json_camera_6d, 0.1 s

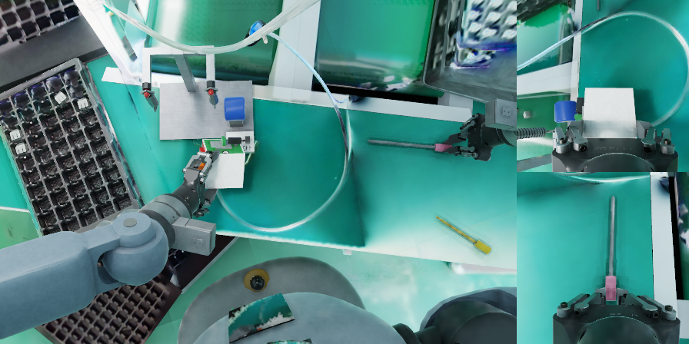R 395 -51 1144, -34 16 93, 9 -98 20, 15. L -79 -4 1028, 33 -39 86, -8 90 44, 72. Camera 1129, 0 -18 -98
{"right": {"position": [0.395, -0.051, 1.144], "rotation": [-0.936, -0.154, -0.317, 0.093, -0.975, 0.200], "gripper": 0.015}, "left": {"position": [-0.079, -0.004, 1.028], "rotation": [0.942, 0.214, -0.259, -0.083, 0.896, 0.437], "gripper": 0.072}}

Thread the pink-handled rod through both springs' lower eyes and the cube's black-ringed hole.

{"right": {"position": [0.393, -0.058, 1.129], "rotation": [-0.935, -0.152, -0.321, 0.092, -0.977, 0.193], "gripper": 0.002}, "left": {"position": [-0.082, -0.009, 1.026], "rotation": [0.952, 0.096, -0.292, 0.031, 0.915, 0.402], "gripper": 0.060}}
